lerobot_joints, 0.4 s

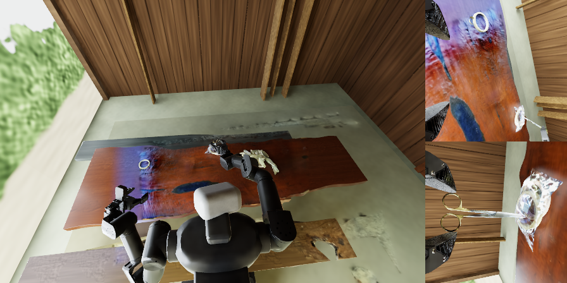R joints -89 -4 145 -48 41 18 14, 778 -65 194, 88 21 -43, -23 97 1, 63. L joints 12 15 45 -132 -18 54 -80, 379 449 252, 76 -29 -58, -38 -92 -3, 92. Camera -124 19 1306, 63 -4 -78, -8 -100 -2
{"right_j1.pos": -89.1, "right_j2.pos": -4.2, "right_j3.pos": 145.5, "right_j4.pos": -48.0, "right_j5.pos": 41.4, "right_j6.pos": 18.3, "right_j7.pos": 13.7, "right_grip.pos": 68, "left_j1.pos": 12.3, "left_j2.pos": 15.3, "left_j3.pos": 45.3, "left_j4.pos": -132.3, "left_j5.pos": -18.0, "left_j6.pos": 53.6, "left_j7.pos": -79.7, "left_grip.pos": 100}

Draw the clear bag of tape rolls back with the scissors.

{"right_j1.pos": -88.2, "right_j2.pos": -4.9, "right_j3.pos": 142.4, "right_j4.pos": -46.2, "right_j5.pos": 44.5, "right_j6.pos": 15.6, "right_j7.pos": 14.3, "right_grip.pos": 25, "left_j1.pos": 12.3, "left_j2.pos": 15.3, "left_j3.pos": 45.3, "left_j4.pos": -132.3, "left_j5.pos": -18.0, "left_j6.pos": 53.6, "left_j7.pos": -79.7, "left_grip.pos": 100}
